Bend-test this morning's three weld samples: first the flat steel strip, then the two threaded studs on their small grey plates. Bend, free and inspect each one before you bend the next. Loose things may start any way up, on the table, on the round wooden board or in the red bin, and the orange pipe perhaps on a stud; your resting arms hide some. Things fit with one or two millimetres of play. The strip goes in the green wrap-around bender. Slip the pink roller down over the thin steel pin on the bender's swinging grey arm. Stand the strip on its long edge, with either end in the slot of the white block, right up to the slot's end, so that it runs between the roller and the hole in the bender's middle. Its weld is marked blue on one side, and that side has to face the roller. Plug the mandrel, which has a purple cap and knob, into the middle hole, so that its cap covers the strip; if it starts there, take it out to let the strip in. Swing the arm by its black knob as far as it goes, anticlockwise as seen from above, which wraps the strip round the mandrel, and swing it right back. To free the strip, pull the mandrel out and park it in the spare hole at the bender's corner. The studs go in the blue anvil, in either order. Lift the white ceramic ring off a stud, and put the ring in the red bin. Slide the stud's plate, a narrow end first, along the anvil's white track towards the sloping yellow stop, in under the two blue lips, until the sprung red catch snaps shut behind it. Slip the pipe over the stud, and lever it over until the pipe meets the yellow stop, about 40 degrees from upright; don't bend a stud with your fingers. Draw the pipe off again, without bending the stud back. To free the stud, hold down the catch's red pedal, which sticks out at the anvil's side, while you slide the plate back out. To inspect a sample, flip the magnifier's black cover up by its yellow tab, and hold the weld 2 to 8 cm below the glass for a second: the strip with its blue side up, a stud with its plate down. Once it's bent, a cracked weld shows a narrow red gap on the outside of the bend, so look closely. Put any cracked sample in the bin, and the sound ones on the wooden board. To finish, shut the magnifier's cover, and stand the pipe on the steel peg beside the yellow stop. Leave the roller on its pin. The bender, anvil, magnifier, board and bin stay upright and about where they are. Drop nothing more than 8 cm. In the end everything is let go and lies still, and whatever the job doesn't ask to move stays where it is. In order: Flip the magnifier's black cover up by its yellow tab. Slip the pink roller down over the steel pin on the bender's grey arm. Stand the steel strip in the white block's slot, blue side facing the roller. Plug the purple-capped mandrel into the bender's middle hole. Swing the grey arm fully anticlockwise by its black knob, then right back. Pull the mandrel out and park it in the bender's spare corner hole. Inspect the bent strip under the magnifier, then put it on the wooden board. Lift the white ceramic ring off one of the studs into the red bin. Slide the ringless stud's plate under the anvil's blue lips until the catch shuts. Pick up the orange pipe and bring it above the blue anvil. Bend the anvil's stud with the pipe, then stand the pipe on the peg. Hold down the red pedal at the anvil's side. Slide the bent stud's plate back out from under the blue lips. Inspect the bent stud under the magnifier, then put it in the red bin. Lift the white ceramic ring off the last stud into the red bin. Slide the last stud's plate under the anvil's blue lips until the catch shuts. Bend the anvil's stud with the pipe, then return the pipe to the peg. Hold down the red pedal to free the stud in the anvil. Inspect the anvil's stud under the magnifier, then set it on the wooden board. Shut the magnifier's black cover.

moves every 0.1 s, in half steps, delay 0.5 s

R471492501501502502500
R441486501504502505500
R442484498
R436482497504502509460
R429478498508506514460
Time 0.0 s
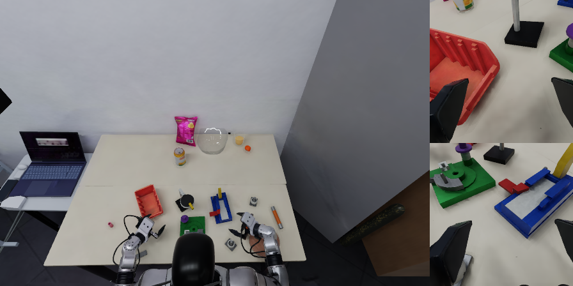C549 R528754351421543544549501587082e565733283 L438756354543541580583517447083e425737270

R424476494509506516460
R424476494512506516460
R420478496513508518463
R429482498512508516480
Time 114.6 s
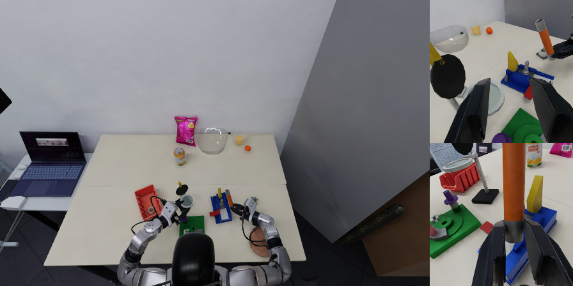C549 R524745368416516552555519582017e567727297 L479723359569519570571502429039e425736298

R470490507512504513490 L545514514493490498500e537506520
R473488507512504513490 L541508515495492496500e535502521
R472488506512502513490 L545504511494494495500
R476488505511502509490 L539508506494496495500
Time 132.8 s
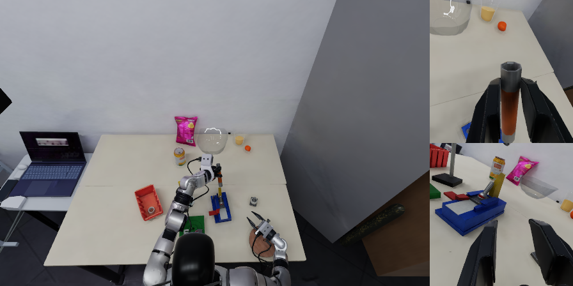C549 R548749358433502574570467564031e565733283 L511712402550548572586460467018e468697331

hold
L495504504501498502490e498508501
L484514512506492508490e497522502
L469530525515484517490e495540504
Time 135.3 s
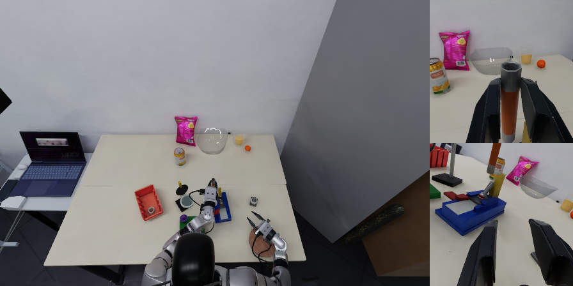C549 R548749358433502574570467564031e565733283 L505726390515498599599501485018e462737317

hold
hold
L500516500500506500490
L500528500500510500490
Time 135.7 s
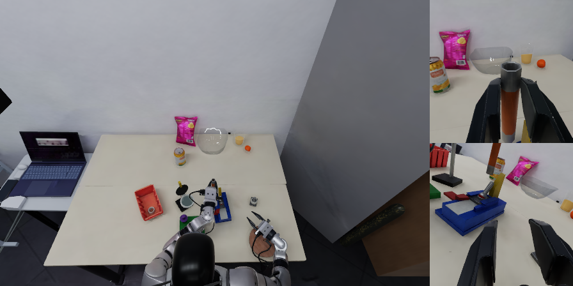C549 R548749358433502574570467564031e565733283 L505727390514499599599500486018e462737316

L503532500500512500490
L504526499500512500490
L506520498500510500490
L504518499501508502490
L504518499501508502490
L503518500500508503490
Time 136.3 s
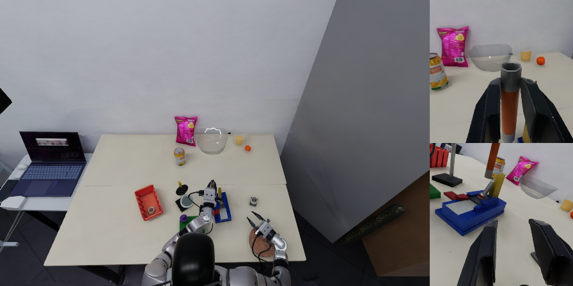C549 R548749358433502574570467564031e565733283 L504731390517499598598499483018e461738315

L503516500498508501490
L503512500500506500490
L502510499
L502504499
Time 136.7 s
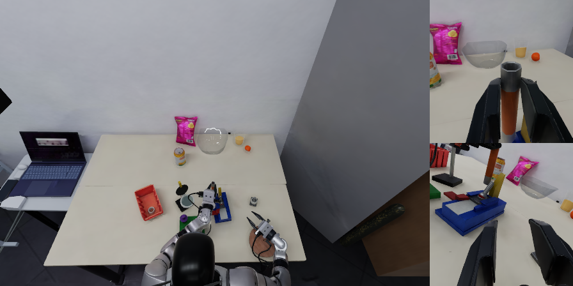C549 R548749358433502574570467564031e565733283 L505735390522499597597499478018e460739314

hold
hold
hold
L502506499
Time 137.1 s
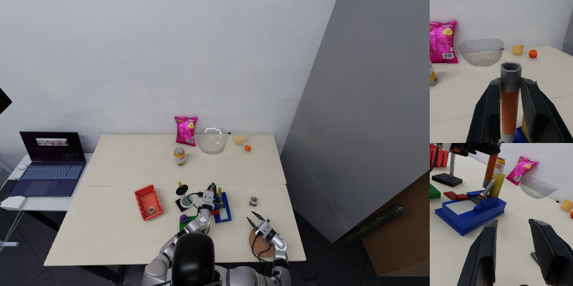C549 R548749358433502574570467564031e565733283 L505737390525500597597499475018e459740314

L502512499500500503490
L502514499
L502514499
L502512499
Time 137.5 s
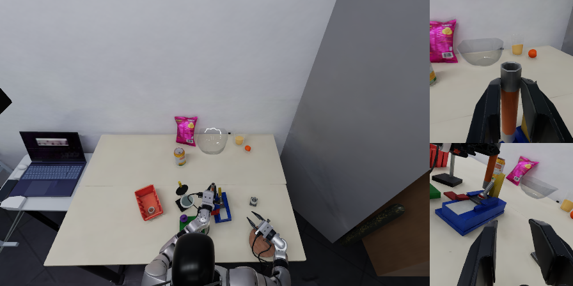C549 R548749358433502574570467564031e565733283 L505737390525500597597499475018e459740314

L502514499
L504514499
L504518499
L502520499
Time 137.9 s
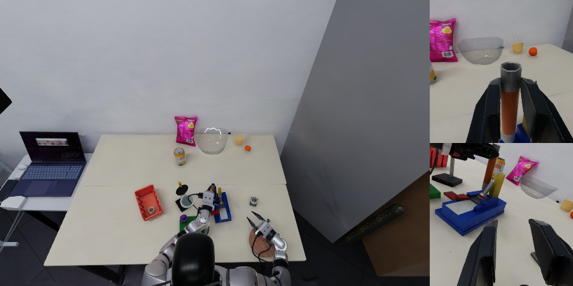C549 R548749358433502574570467564031e565733283 L505739390525500597597501475018e459740314

L500516500
L500514500
L500516500
L502516499
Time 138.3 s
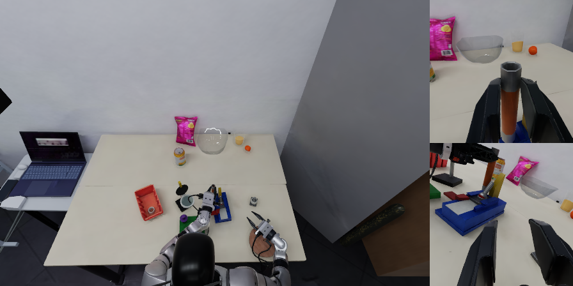C549 R548749358433502574570467564031e565733283 L505741390526500597597500474018e459740313

L502516499
L502518499
L500516500
L500510500
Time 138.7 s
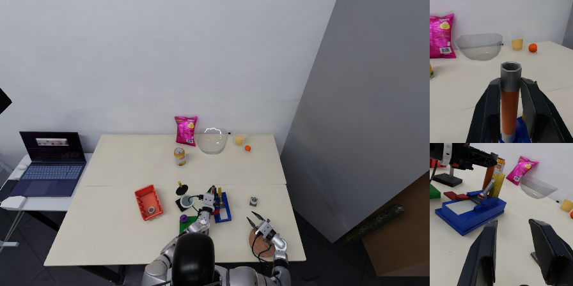C549 R548749358433502574570467564031e565733283 L505744390526500597597500474018e460741313

L502504499
L500504497
L500504497
L500504500
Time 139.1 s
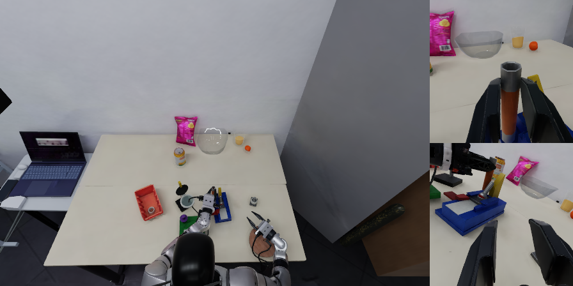C549 R548749358433502574570467564031e565733283 L505746390526500597597500474018e461741312

L500504500
L500504500
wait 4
L502502499498500501515
L502502499498500501515
L502502499500500500512
L500494500
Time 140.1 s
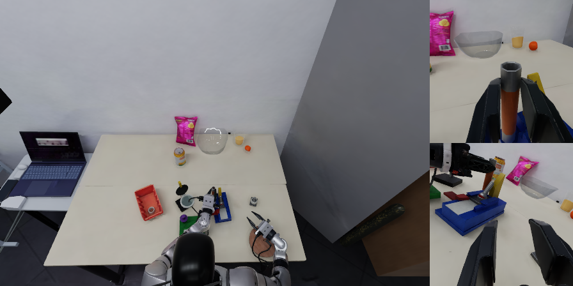C549 R548749358433502574570467564031e565733283 L505746390526499597597500474018e461741312

L494494475
L487494452
L487496445496504491500
L492494451489508481500
L495502456478512474469
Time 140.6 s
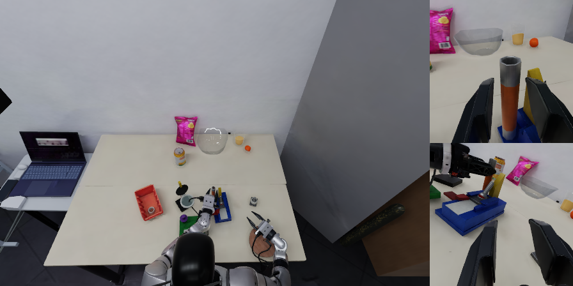C549 R548749358433502574570467564031e565733283 L505748390525501597597501475031e460741312

L498508460472514471469
R481502511486502505500 L504510458467518475483
R464504522473504510500 L510512456464520482500
R448508523462504513500 L515512457464524494500
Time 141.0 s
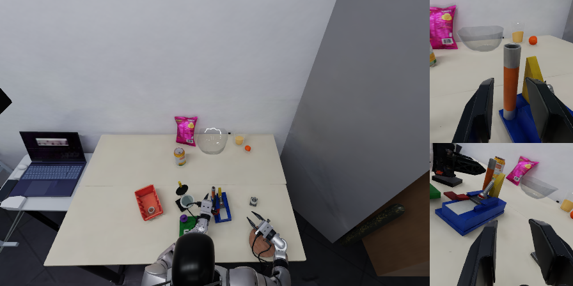C549 R548749358433502574570467564031e565733283 L502749382527503596596496474031e455745306

R447512522461506514500 L518514457465526506500
R447510522459506515500 L514516465467524519500
R449510522459506515500 L512516472471524524500
R448510523460506517500 L503520478472520530500
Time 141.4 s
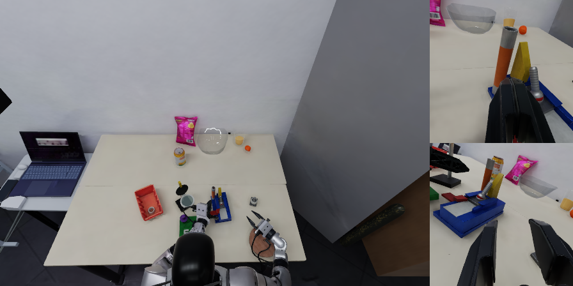C549 R547748359434504575571470564031e566732283 L502751375535514593593480469000e451747302

R447510526460508517500 L497522482472518533500
R447514526461506514500 L493522488473514534500
R453514524464506512500 L490522490475512531500
R464516519471504508500 L490520493479508523500
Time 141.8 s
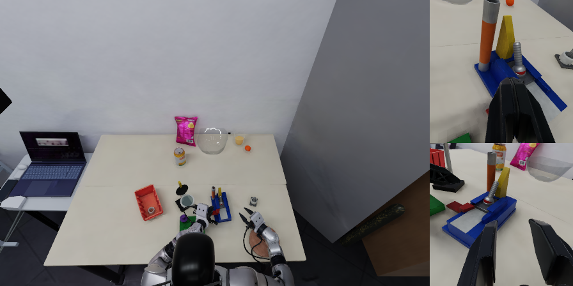C549 R537749364436518575575493566031e569728285 L505753368546536581589479459000e448745305

R469516515477504509500 L491516494485506516500
R475512513483502507500 L493510498487504512500
R479510513486502505500 L493506498490502510500
R484508512488502504500 L494504499491502509500
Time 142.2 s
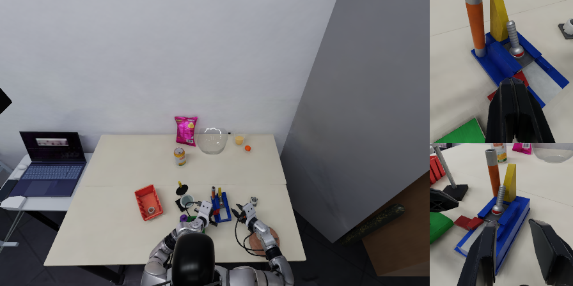C549 R528750370437529572577513562031e568727290 L504756366544556570587491452000e449741312

R484506512491502504500 L496504498493502508500
R485506511491502504500 L497504500492502506500
R485506511491502504500 L497504500492502506500
R484504512492502506500 L496502501492502506500
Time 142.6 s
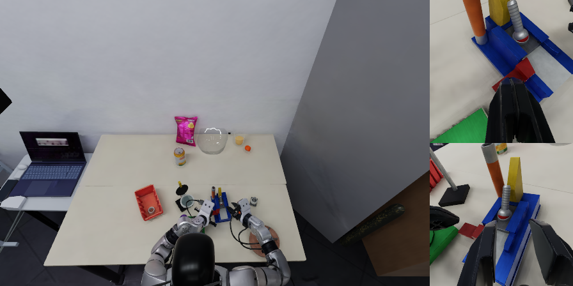C549 R524752372437534570578522559031e567728295 L503758366540564565587496450000e451738315

R489500508
R492500503
R496496501
R497496502 L501496502
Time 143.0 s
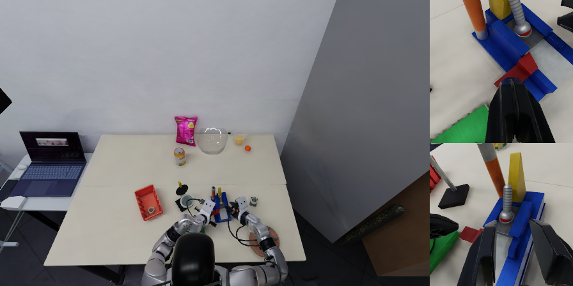C549 R522754374438537569578527556031e566729298 L502759366537569562586500449000e452737317

R494496502
R495494504
R497496502
hold
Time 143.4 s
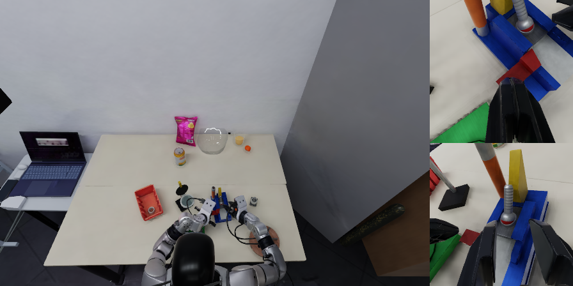C549 R521754375438538568578530555031e565729299 L502759365536571560586501448000e452736318

hold
hold
R488502514 L500514500
R479504523 L498524501
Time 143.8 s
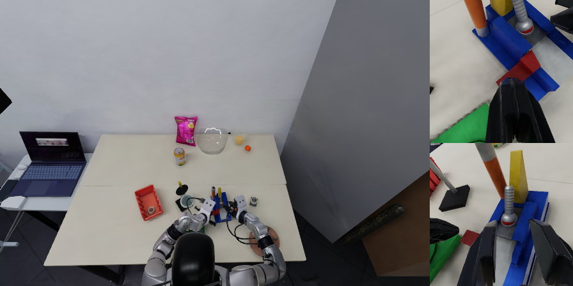C549 R520754375437538568578530555031e564729300 L502759366536571560586500449000e452736318

R479510523 L497526502503498500500
R487516517 L492526503
R489514515 L494522502
R491512514 L495520504
R494510509 L494516505
R493510508 L492516503
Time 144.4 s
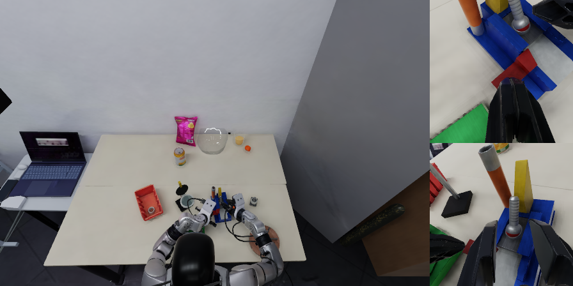C549 R517754378437536568577531555031e562730303 L503761365538571559585498448000e452737317

R490508510 L492518503
R489508513 L493520500
R493506510 L493518500
R496504505500498497469 L494512499
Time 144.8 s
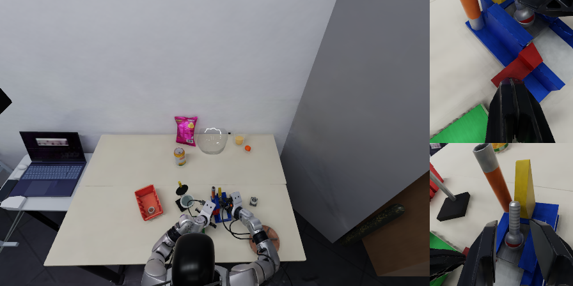C549 R515755380437537568578531554031e560731305 L503764365537571560586498448000e451738316

R497502502500498497469 L494510499
R497502500502498499483 L494508499
R497502500502498499490 L494508499
R497502500502498499490 L494508499
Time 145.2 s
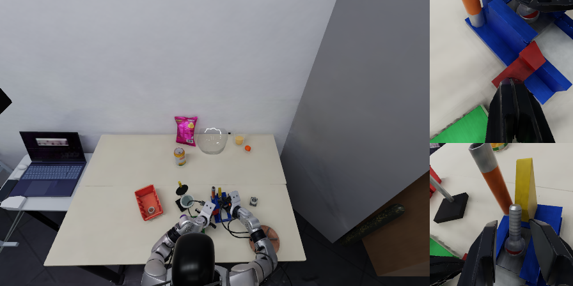C549 R513757382437537568578531554031e559732307 L503766366537571560586499449000e451738316

R497502500500500497490 L494506499
L496504501
hold
hold
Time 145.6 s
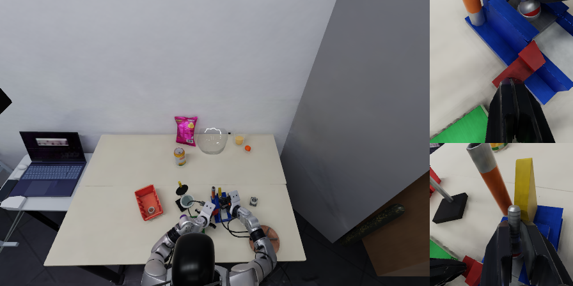C549 R513757382437537568578531555010e558732307 L503766366537570560586499449000e451738315

hold
hold
hold
hold
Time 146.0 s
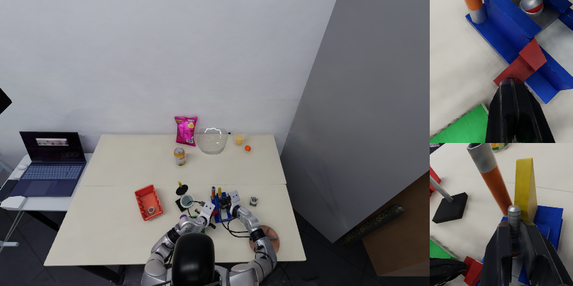C549 R513757382437537568578531555010e558732307 L502767366537571560586499449000e450738315

R498502494
R501500487
R499500486
R501502484
R503502483
R503502483
R501502482
R503502480
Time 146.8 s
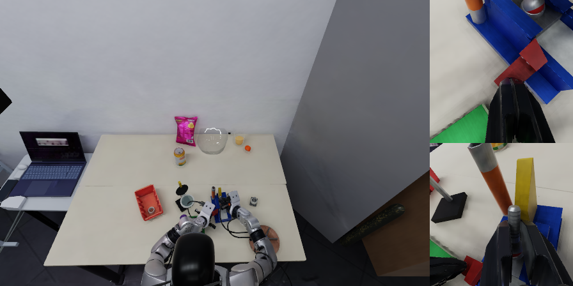C549 R513757382438538569578530555010e559732307 L502767366537571561586499449000e450738315

R503502483
R503502483
R503502483
R503502483
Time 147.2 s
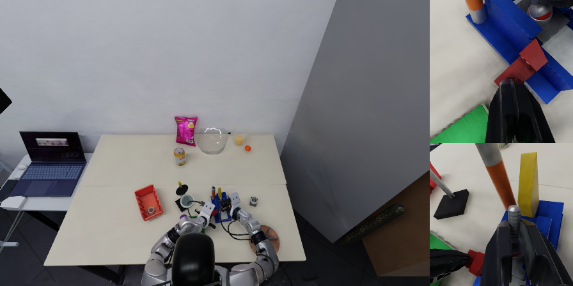C549 R514757380438538569578529555010e560732305 L502767366537571561586499449000e450738315

R503502483
R503502480
R503500483
R503502483
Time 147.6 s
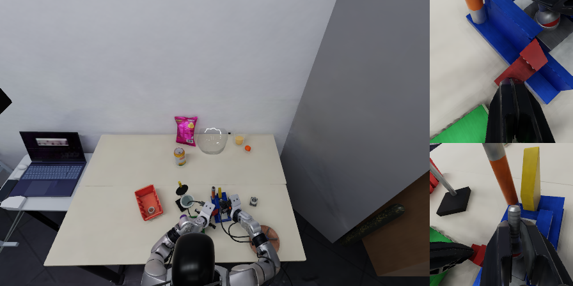C549 R514757377438538569578529555010e561732303 L502767366537571561586499449000e450738315

R504502482
R503500483
R503500483
R504502482
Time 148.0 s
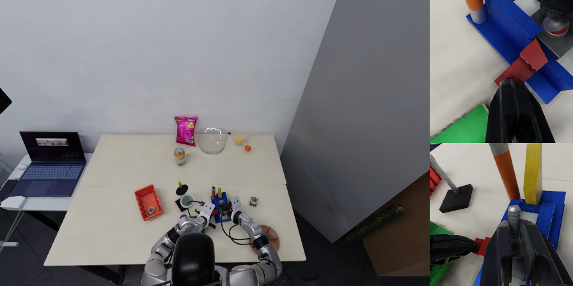C549 R515757375438538569578529555010e562732300 L502767366537571561586499449000e450738315

R503500483
R504500485
R505500484
R507500485
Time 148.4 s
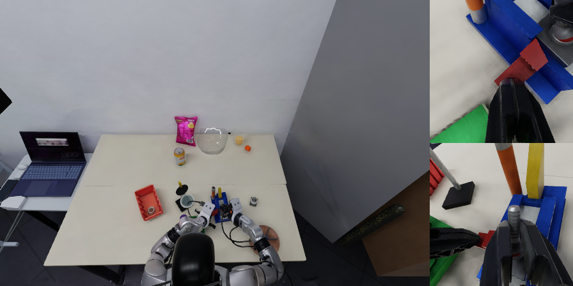C549 R515757373438538568578530555010e563732299 L502767366537571561586499449000e450738315

R506500491
R505500496
R503500498
R503500498
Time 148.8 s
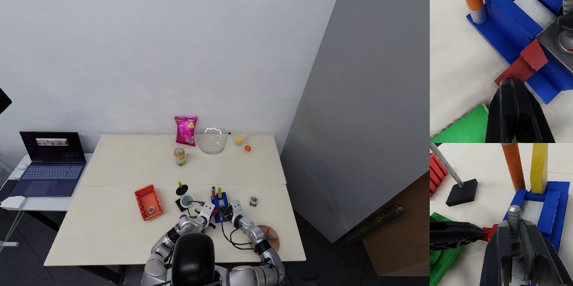C549 R515757370437538568578530555010e564732297 L502767366537571561586499449000e450738315

hold
hold
hold
hold
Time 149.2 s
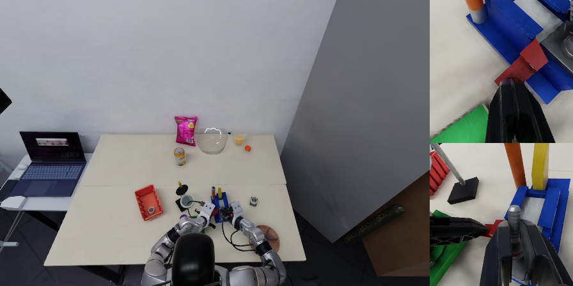C549 R515757369437538568578530555010e564732296 L502767366537571561586499449000e450738315

R502500499500500500514
R500500500500500500514
R500500500500500500511 L502482499
L500462500
R514492485 L496442488
R529484469 L498426477502502493500
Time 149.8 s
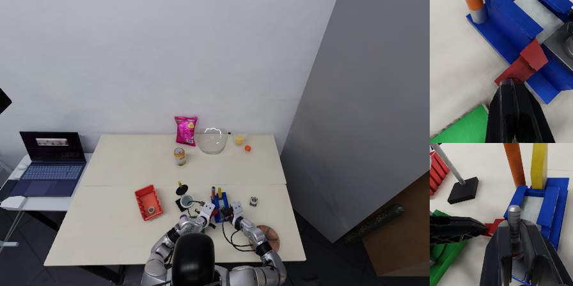C549 R516757368437538568578530555011e565731295 L502767366537571561586499449000e450738315

R541480465500504493500 L509440479507498485534
R544474475502508486500 L525458487512496476534
R559482496500512480534 L537468500517490473524
R571494510497516475534 L545466514524484472506
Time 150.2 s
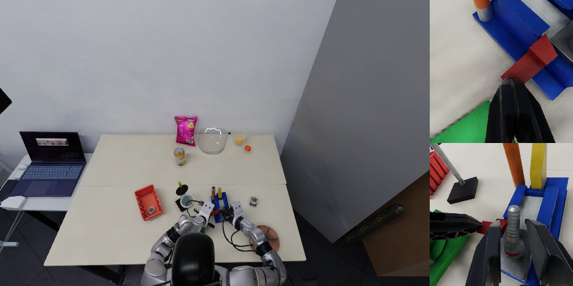C549 R516757368437538568578530555023e565731294 L500765366533572560586502450000e450738316

R566500516496516478520 L544468513521486475500
R570508521494516482500 L535468511518488474500
R576512526494518482500 L531466509517490473500
R584514530494518482500 L532464506518490470500
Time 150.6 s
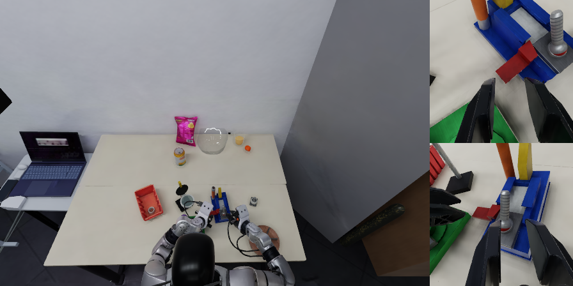C549 R524754363442542570582525552030e570726289 L501758362537568563587498451031e451739314

R585516535493520480500 L528462504515490467500
R583520536491520481500 L525462504512492466500
R577522531490518483500 L521462502512494469500
R561520520492514486500 L518468501509496476500
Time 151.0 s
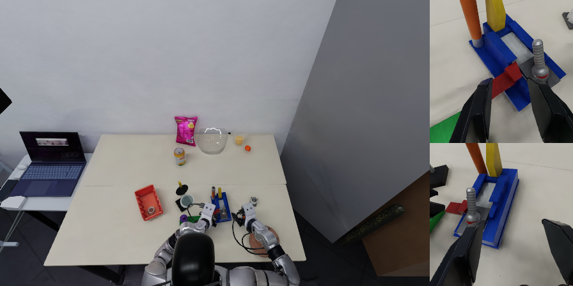C549 R535754366454550573588516545057e572721289 L507755364540557572590492457034e454742311

R549522516492514489500 L514470499508498477500
R540520518493514490500 L513472498506500478500
R536518518494512492500 L510474497506500481500
R532518514494510492500 L509474499505498484500
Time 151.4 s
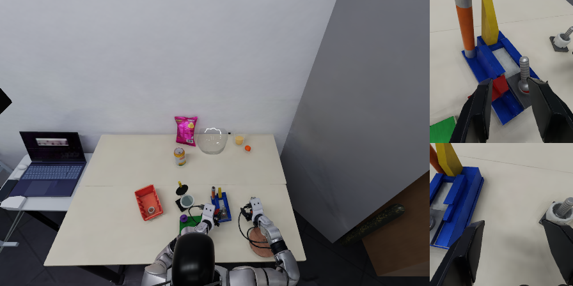C549 R549756373468557576594508534057e572719293 L510752364544544578590479462034e454745307

R528516512494510492500 L509478499504498485500
R524514509495508494500 L509478499505498486500
R523512508495508494500 L509478499505500486500
R523510508495508494500 L509478499505500486500
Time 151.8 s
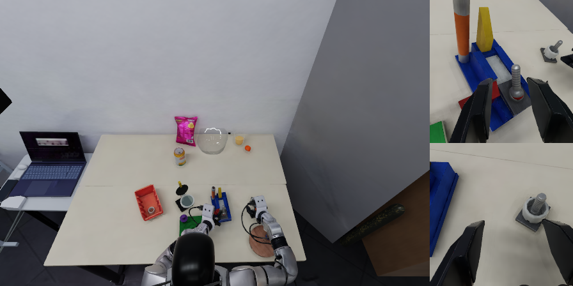C549 R555759376476561575596505527057e571720296 L512750364547539579588471462034e455746305

R519510509496506495500 L509478499505500486500
R518508507496506495500 L509480499503500488500
R512506503 L508482497505500489500
R508502501 L508484497504500492500
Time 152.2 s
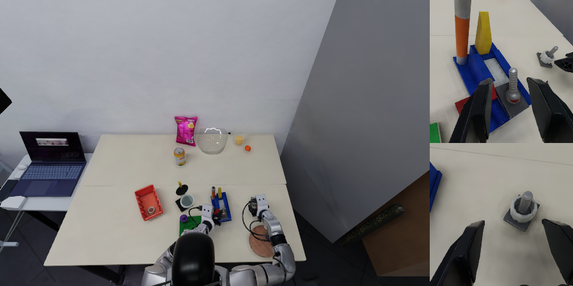C549 R559761377480564575597503523057e570720298 L512749364547536580587467463034e454746304

R507502502 L506484498504500492500
R506500501 L507482500502500493500
R507500502 L506486498
R504500502 L503492500
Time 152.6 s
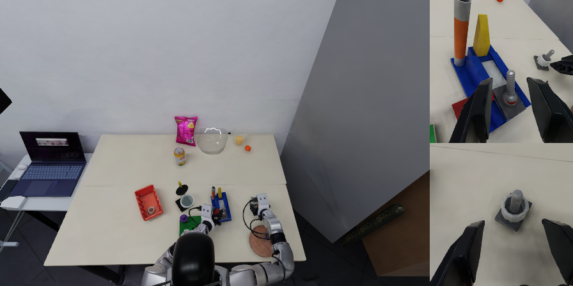C549 R560762378483565574598502520057e570720300 L512748364548534581586465463034e454747303

R504500502 L500496500
L500498500
hold
hold
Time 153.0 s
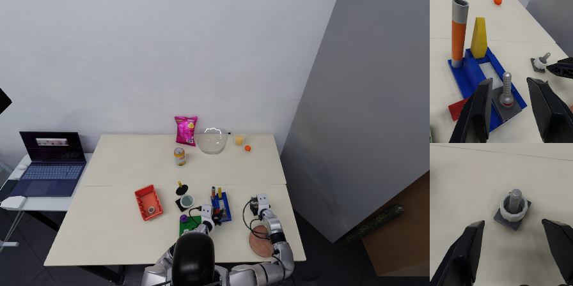C549 R561762378484566574598502520057e570720300 L513747364549532581585463463034e455747303

hold
L509518509500504500500
L517538517500506497500
L521546522
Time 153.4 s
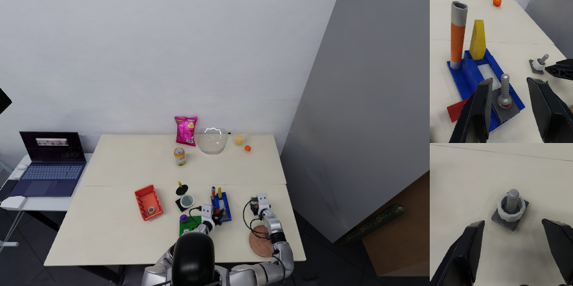C549 R561762379485566574598501520057e570720300 L513746364549531581585462463034e455747303

L520540520
L516530515
L514524512
L509516509
L505508504
L501502502501502502466
